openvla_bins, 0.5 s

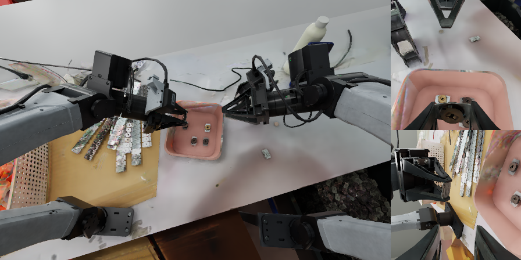R 84 -47 431, -92 11 37, 39 25 89, 30. L -35 -34 452, 90 16 40, -2 94 -35, 29. Camera 554, -2 -39 -92

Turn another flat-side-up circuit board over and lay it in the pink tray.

170 146 142 136 190 85 79 125 137 152 133 67 160 64
